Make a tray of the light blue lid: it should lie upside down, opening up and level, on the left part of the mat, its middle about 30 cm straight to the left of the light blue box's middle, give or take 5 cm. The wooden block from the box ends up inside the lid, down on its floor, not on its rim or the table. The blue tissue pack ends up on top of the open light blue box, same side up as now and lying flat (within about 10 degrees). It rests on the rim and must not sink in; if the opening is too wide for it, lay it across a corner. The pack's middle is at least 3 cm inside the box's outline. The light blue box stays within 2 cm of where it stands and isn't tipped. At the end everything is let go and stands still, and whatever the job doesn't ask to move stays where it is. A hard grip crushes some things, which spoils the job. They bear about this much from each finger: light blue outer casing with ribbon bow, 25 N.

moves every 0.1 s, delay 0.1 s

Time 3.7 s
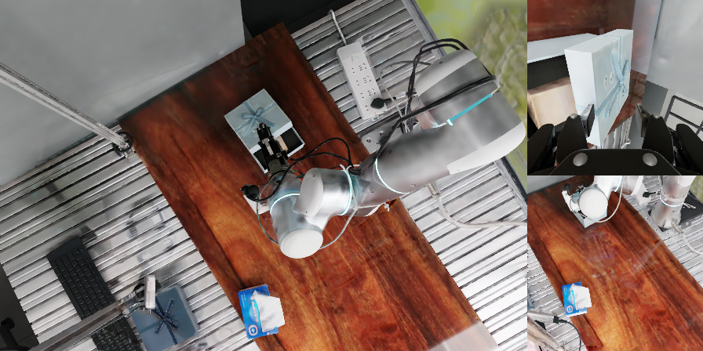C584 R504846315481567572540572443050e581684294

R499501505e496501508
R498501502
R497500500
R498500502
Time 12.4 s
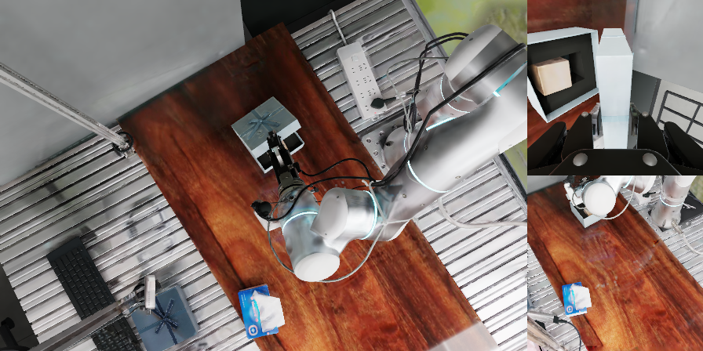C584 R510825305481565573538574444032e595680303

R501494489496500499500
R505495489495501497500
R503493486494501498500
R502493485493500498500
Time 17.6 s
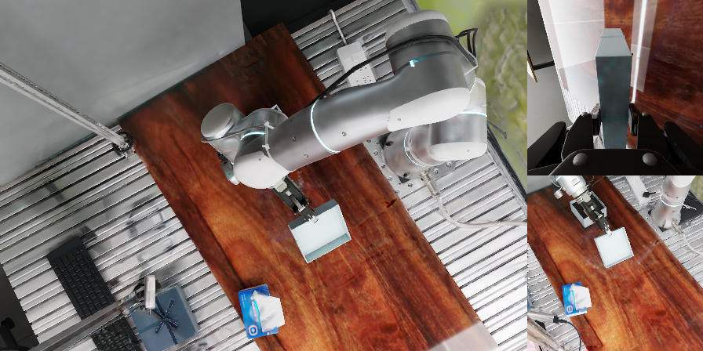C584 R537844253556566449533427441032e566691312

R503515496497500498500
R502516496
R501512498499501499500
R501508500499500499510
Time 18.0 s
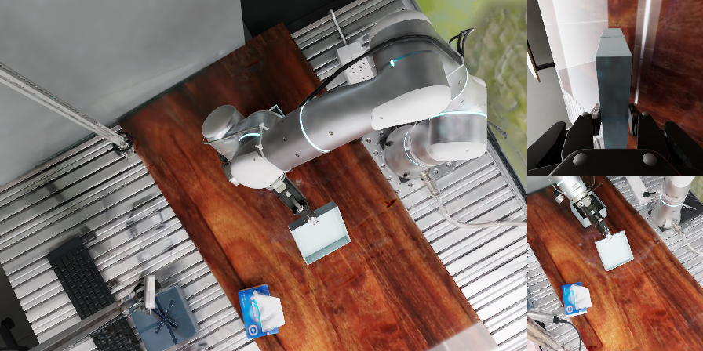C584 R537849252557563447531424443032e561694313

R499507502500500499510
R497511504500500500523
R497515505500501500514
R499511505501501499513
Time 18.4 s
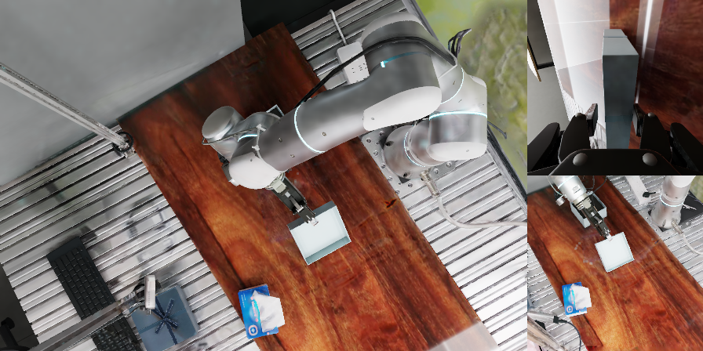C584 R537853252557563447532424444054e558696313

R499511505501501499506
R496513506500500500505
R497516507500500500505
R497516506
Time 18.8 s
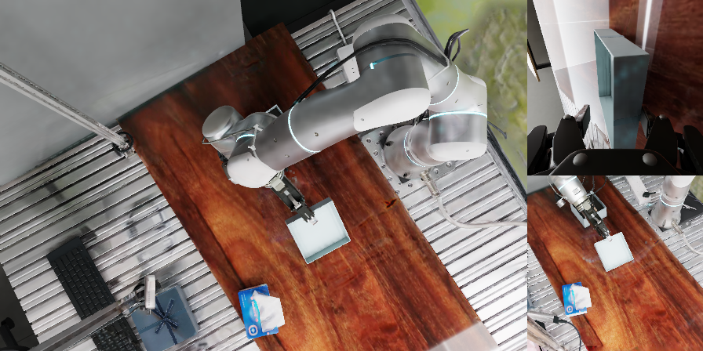C584 R537857254557563447531424444060e555698313

R497512505
R497513505
R496515506
R497516506
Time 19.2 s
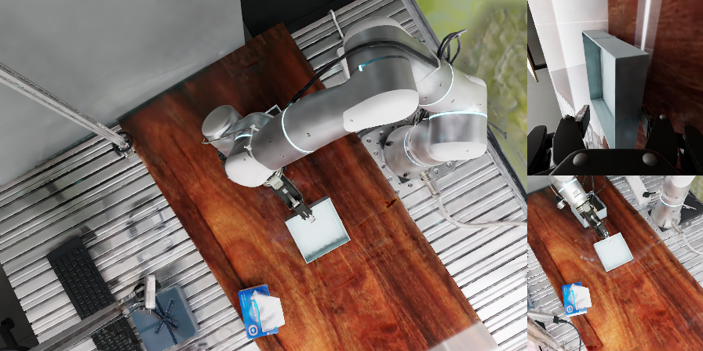C584 R536862255557563447531424443060e551701313

R498515505
R496509509
R493504513
R490502516
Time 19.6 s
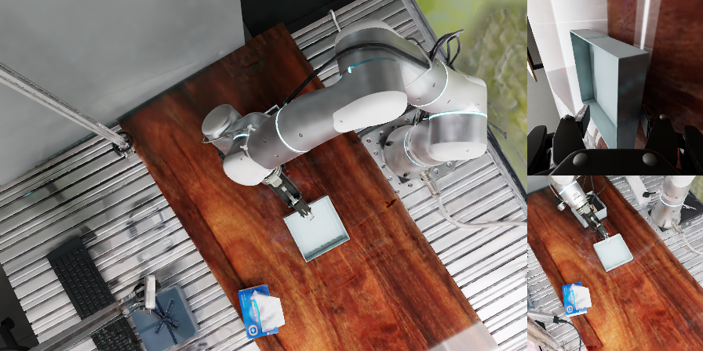C584 R535865258558562447531424444060e548704314

R491502513
R493498512
R493494512
R491492513
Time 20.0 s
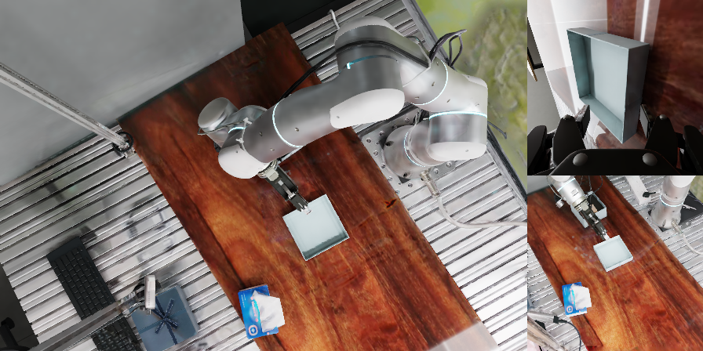C584 R533864262558562447531423444060e548704315

R491494511
R495492506501501500513
R498488503501501500513
R498486502500500501512
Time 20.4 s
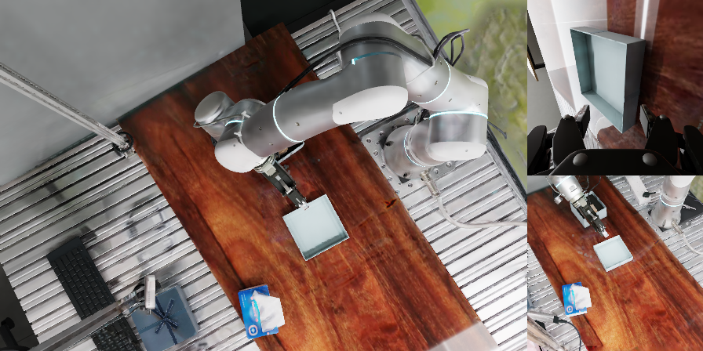C584 R531861264557563447531424443072e550702316

R499485502
R500485502
R500485501
R500486501
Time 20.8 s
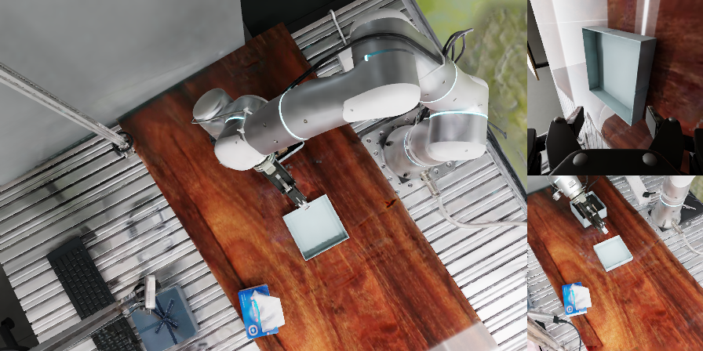C584 R531855264557563447531424443073e554699316

R501488501
R500494501
R500498501
hold
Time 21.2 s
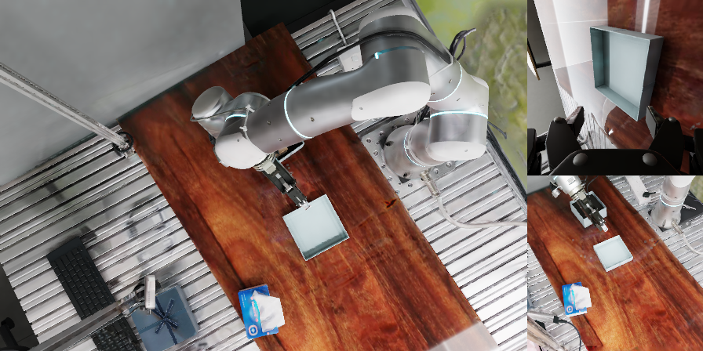C584 R531851264557563447532424443073e557697316

hold
R500501502501502499500e501499500
R498501505504504499500e504497499
R495502510508508499500e509493498
R492502514511511499500e514490496
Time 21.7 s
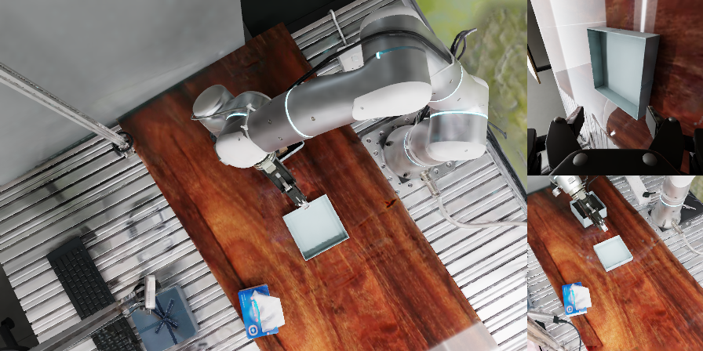C584 R530852266555565447527427437073e559696316

R492502518513514499500e518487495
R490502521515518499500e523485495
R489501525516521499500e527484494
R489499528516523499500e530483494
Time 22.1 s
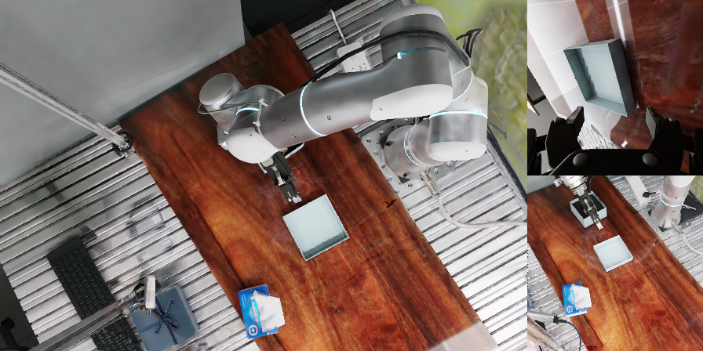C584 R524853273543575450506442419073e567691314

R489497531516526499500e533483494
R489495532515528499500e535484495
R490494533514529500500e536485496
R490492534513529500500e537486497
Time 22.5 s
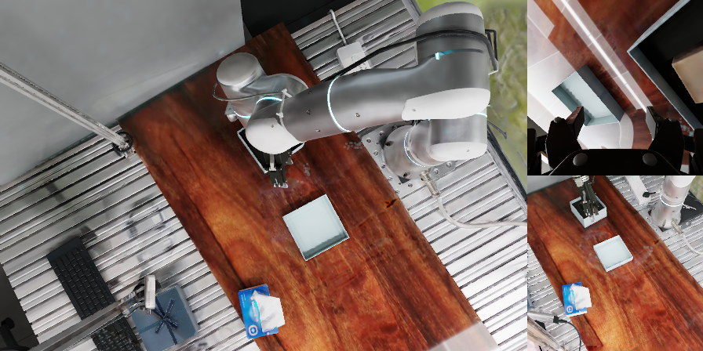C584 R517851286524586454470462413073e580685312

R493490533511529500500e537488498
R493490532508529500500e536490499
R495490530506528501500e535492500
R497490528505527501500e533493501
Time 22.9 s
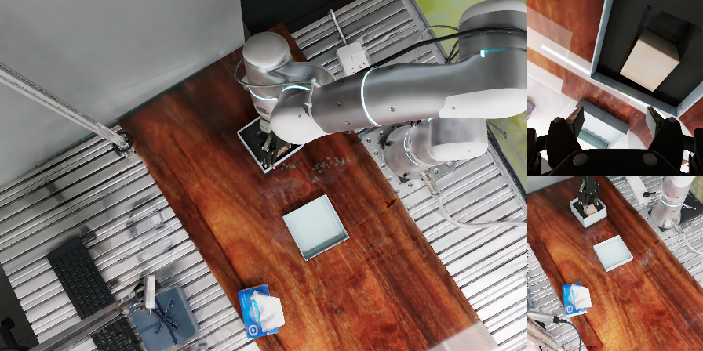C584 R512847299505591460435472429073e594680311

R499490523504524501500e531495501
R500492520502520501500e526496501
R501494516501516501500e520498501
R501496512501512500500e515498501
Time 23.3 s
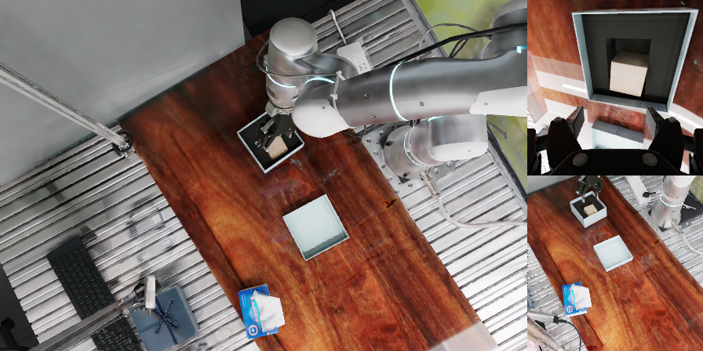C584 R511843307492593464417474451073e604679312

R502497508500507500500e509499501
R501499503e504500500
hold
hold
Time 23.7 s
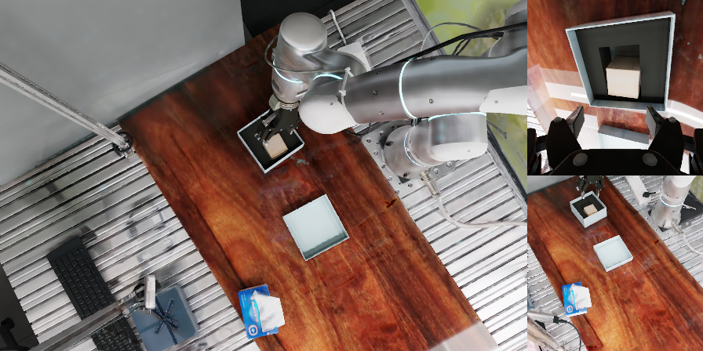C584 R511842309490593464414474456073e606679312

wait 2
R501506498503500499500
R503511495506499498500
R508515490507497496500
R509516489506497496500
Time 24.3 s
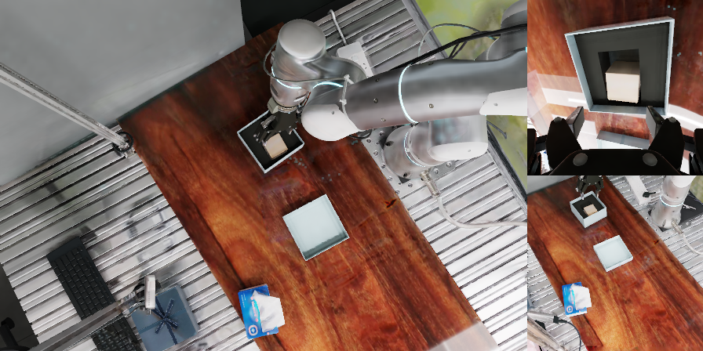C584 R511845309491595471413478455073e605679312

R508516490506497496500
R507511494504498497500
R504511495506499498500
R501514499509500497500
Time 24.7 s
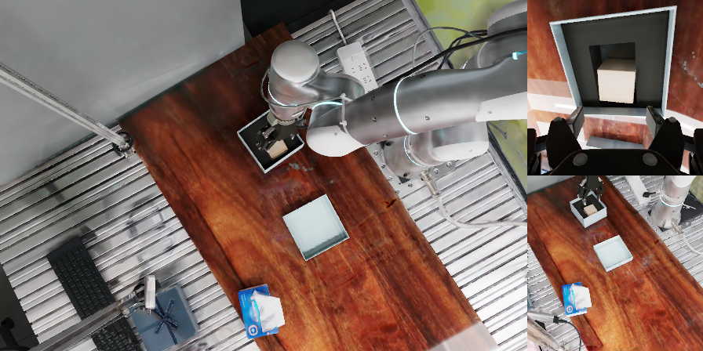C584 R512849308494598479413485453073e601679310

R504518495510498496500
R505515496507499497500
R505514496507498497500
R503516499510499497500
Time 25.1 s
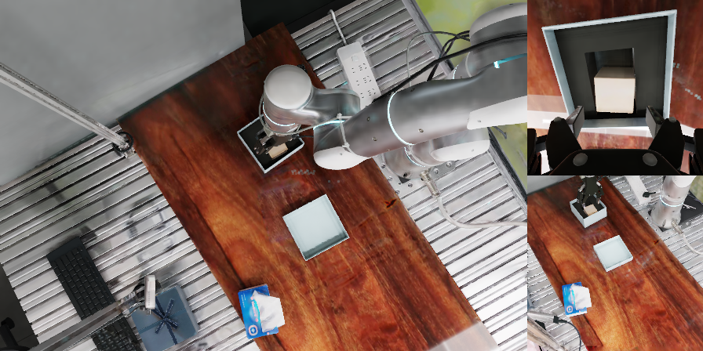C584 R512854307498600491413494452073e595680308

R502517498510499496500
R505514500507499496500
R502512503503500499500
R499512504
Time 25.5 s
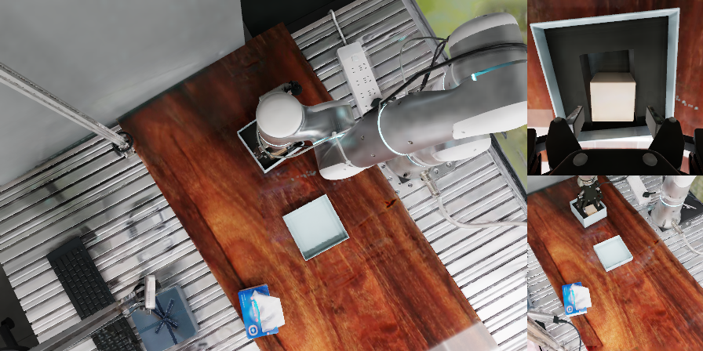C584 R511859306500600501413501451073e589681306

R501513503
R500510501
R499506500500501500500e493502503
R498504500e495502504
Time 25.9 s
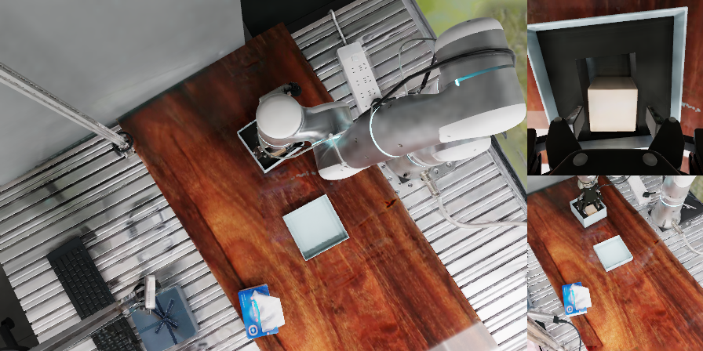C584 R511862307501600501413501451073e585682305

R499502499
R498501499
R497500499500500501467
R498501500500500501467
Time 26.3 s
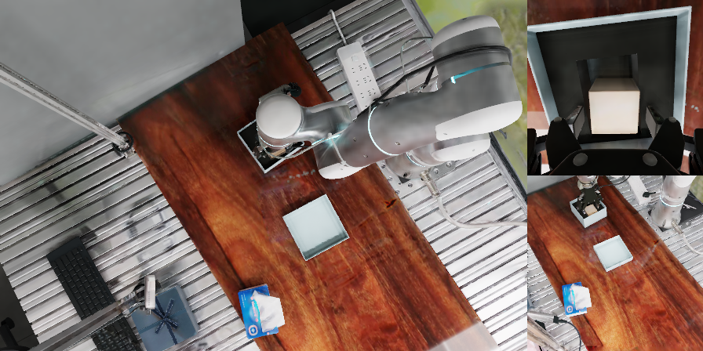C584 R510863307500600501412500452072e584683306

R501501500500500500468
R502501500500500499484
R502501500500500500484
R501501500500500500484
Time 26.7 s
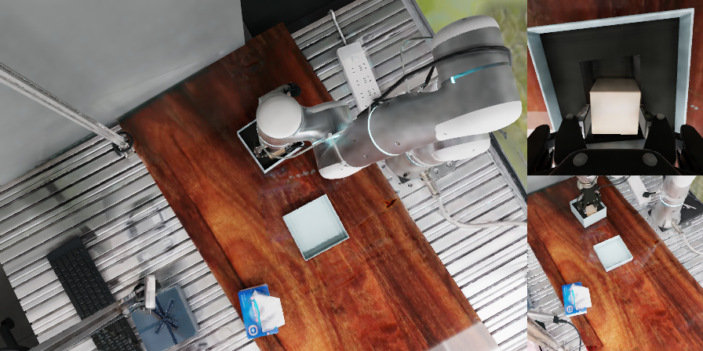C584 R510863307500600501413500452056e584683306

hold
hold
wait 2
R500497500
R498494500
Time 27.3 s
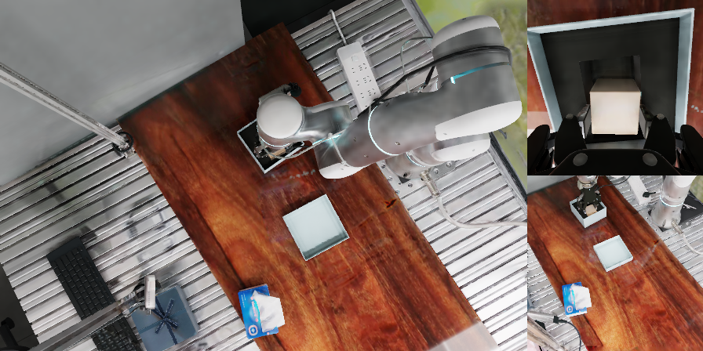C584 R510863307500600501413500451056e585682306

R496488500
R493483500
R492481499
R492481499
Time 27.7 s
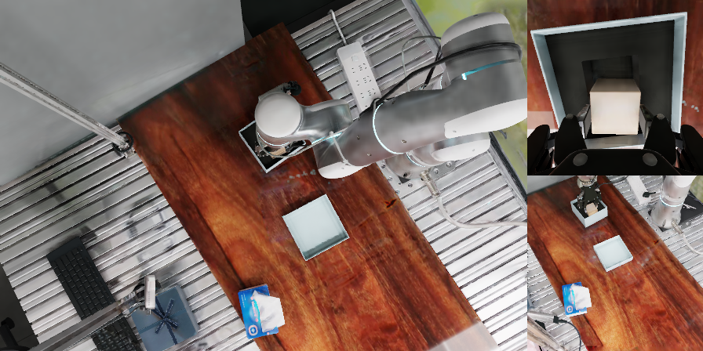C584 R511859307501600501412502452056e589681307

R493483499
R493482499
R494482499
R493481499
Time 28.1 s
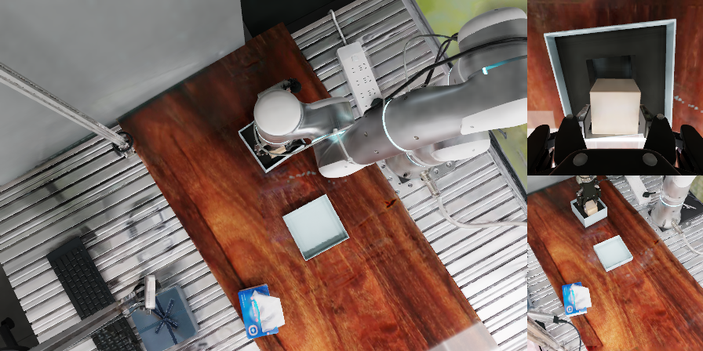C584 R510853307501600501412502452056e595680308

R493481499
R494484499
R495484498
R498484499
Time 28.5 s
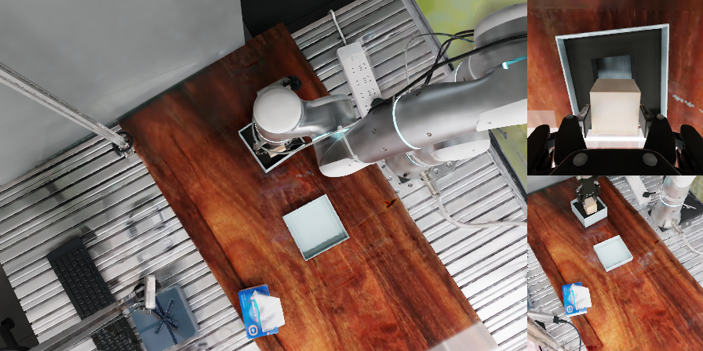C584 R510848307501600501412502452056e601679309

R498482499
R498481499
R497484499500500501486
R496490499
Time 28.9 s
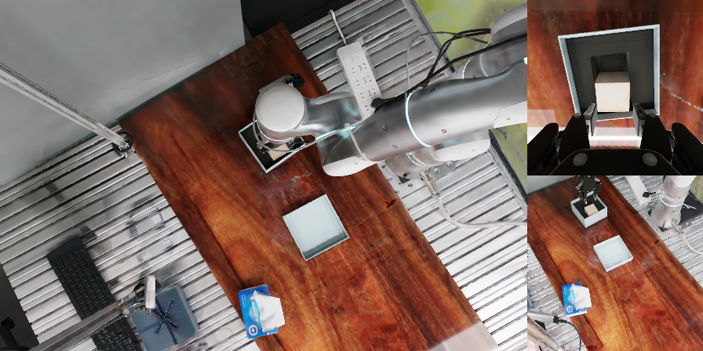C584 R511842307501600501413502452040e606679310

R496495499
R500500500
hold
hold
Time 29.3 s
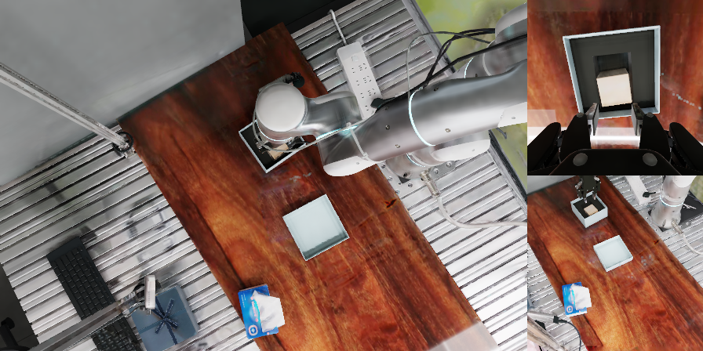C584 R511842307501600501413501452040e607678310

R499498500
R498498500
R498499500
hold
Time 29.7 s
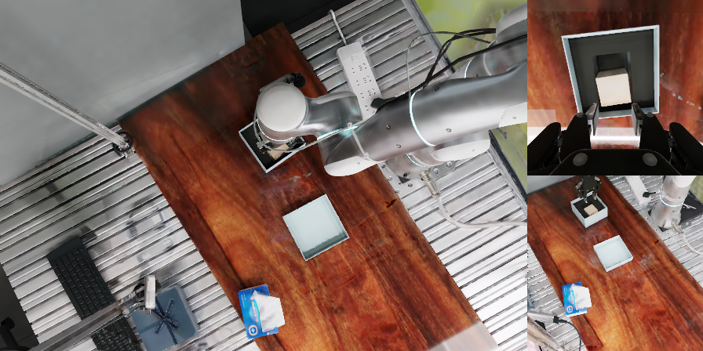C584 R511842307501600501412501452040e607678311

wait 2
R499500516e498500500
R499501550e496500502
R503501579e495500504
R507502572500504499500e496500504
R506502537500504499500e497500502
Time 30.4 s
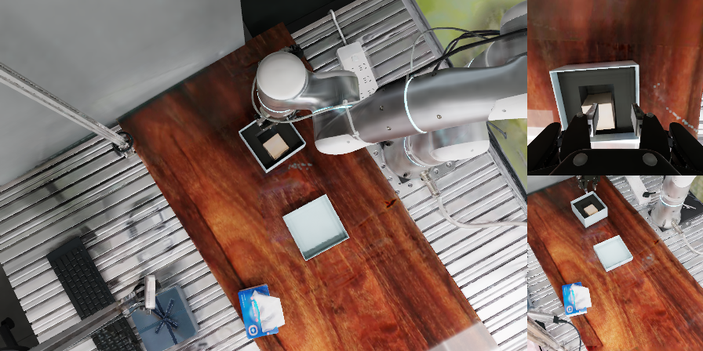C584 R512842329500600501413501450040e607678311

R502501510
hold
hold
hold
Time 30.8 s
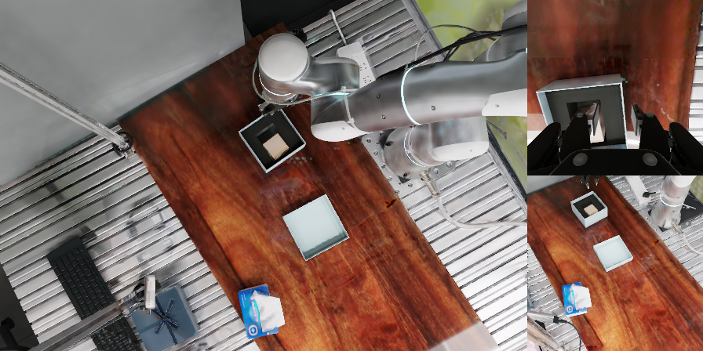C584 R512842332501600501412501452040e604679311

R496512474500495500500e488501497
R493534425500487500500e467503489
R502542408500484499500e462505486
R514529443500488497500e477503491
R512511485500496498500
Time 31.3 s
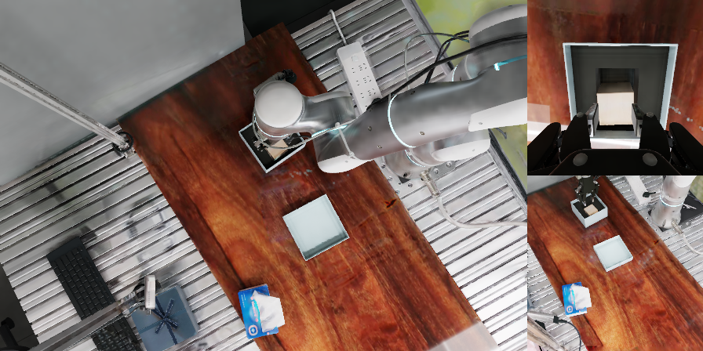C584 R510853306500600501421501439040e596680308

R502502500
hold
hold
hold
R503506501500500499533
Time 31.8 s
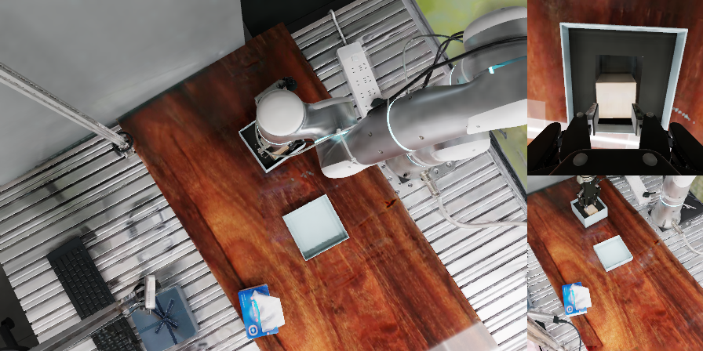C584 R511853306500600501421501439040e595680308

R505512502500500499533
R505510502500500499532
R505509502500500499518
R501510501
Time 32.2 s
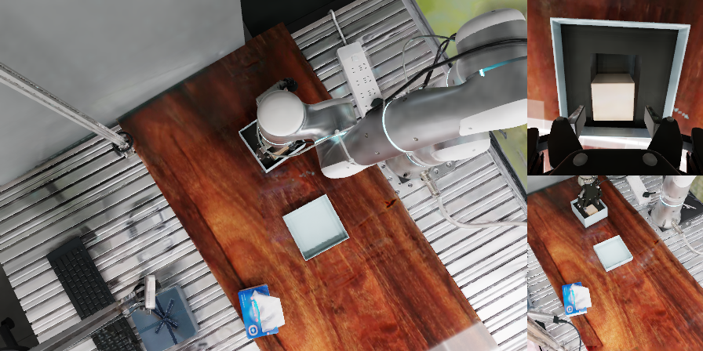C584 R511857306501600500421501439073e591681307

R502513501
R503516501
R501513501
R501510501
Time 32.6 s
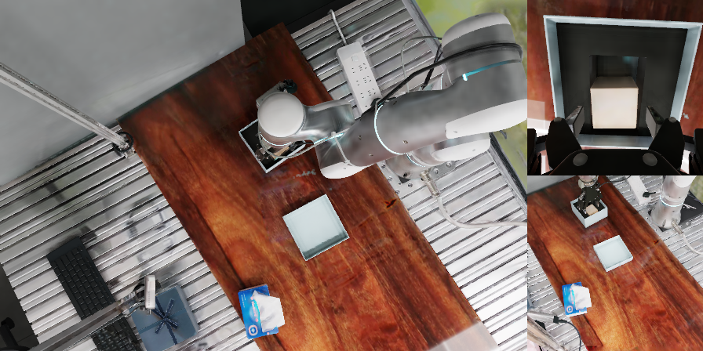C584 R512862307501600500421501439073e587682306

R499505500
R498504499
R497502499
R497501499500500501500
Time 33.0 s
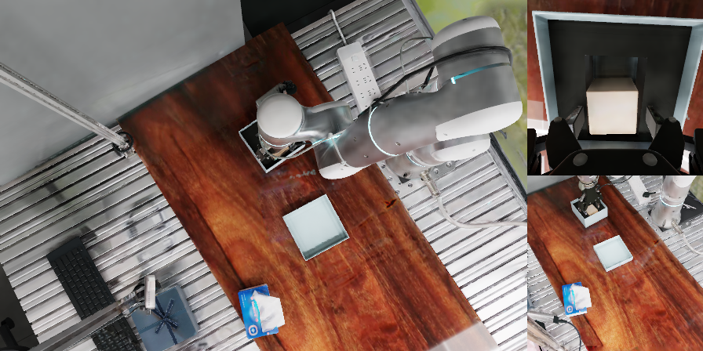C584 R512864307501600501421501439073e584683305

R497499500500500501467
R500500500500500500467
R500500500500500500468
R503499500500500500483
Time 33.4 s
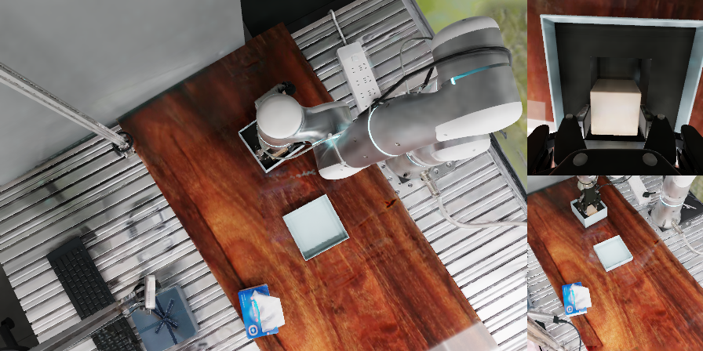C584 R510863306500600500420500439057e584683305

R502499500500500500483
R502500500500500500483
hold
hold
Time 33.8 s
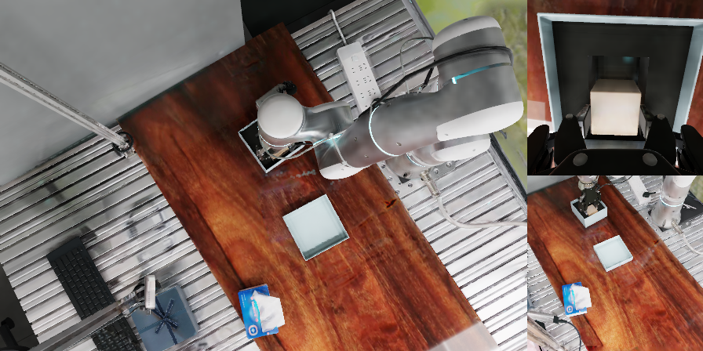C584 R511863306500600500420500439057e585682305

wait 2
R499496500
R497493500
R494488499
R492484499
